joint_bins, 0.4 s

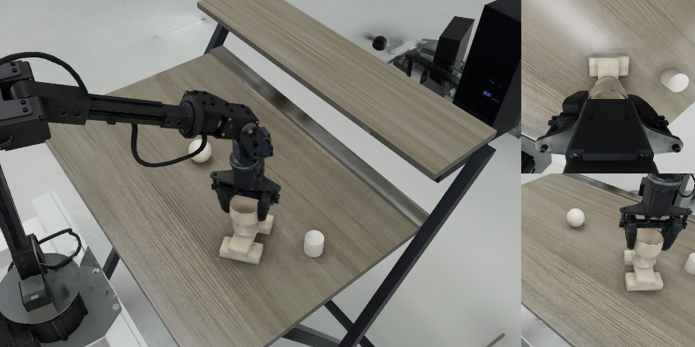R joints -9 5 21 -1 63 -47, 293 -44 78, 0 -1 -100, 62 -78 1, 48. Camera 28 -466 657, 40 57 -72, 82 -57 0

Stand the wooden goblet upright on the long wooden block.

128 128 128 127 130 128 255
